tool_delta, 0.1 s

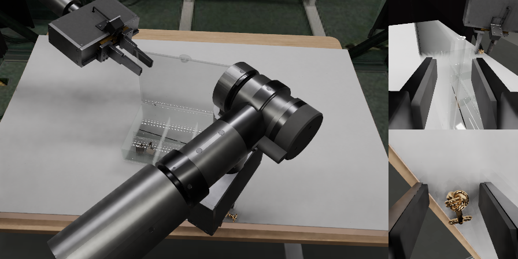R 63 572 304, 4 100 4, 56 -6 83, 32. L -88 443 533, 78 25 -57, -58 -8 -81, 23. Camera 585, 2 76 65, 100 -2 0

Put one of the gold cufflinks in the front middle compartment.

R499499501500500500495 L501502500500500500499
